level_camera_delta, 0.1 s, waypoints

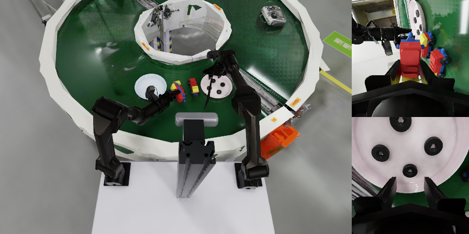R 229 897 732, -5 96 26, -98 0 -18, 46. L 19 829 570, 71 20 67, -28 96 1, 31. Camera 936, 1 88 47, 100 -1 0

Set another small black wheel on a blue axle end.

R500512500500500500499 L500500500499500500484
